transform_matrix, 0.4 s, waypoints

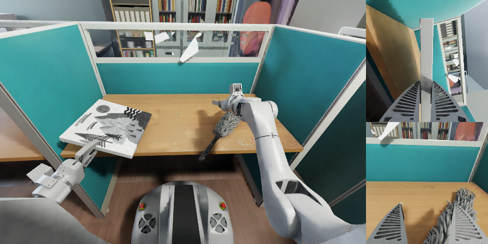R 511 -233 125, 89 -1 -45, 0 -100 3, 119. L 206 377 86, 98 -19 -6, 1 -24 97, 26. Base. Camera -230 25 561, 78 -2 -62, -1 -100 2
right matrix: 0.447 -0.001 0.895 0.511 0.027 -1.000 -0.015 -0.233 0.894 0.031 -0.447 0.125; gripper: 0.119
left matrix: 0.200 0.009 0.980 0.206 0.951 -0.242 -0.192 0.377 0.235 0.970 -0.057 0.086; gripper: 0.026
base: 0.000 0.000 0.000

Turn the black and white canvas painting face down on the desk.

right matrix: 0.448 -0.001 0.894 0.511 0.027 -1.000 -0.015 -0.233 0.894 0.031 -0.447 0.125
left matrix: 0.190 -0.064 0.980 0.222 0.766 -0.614 -0.189 0.366 0.614 0.787 -0.068 0.148; gripper: 0.000
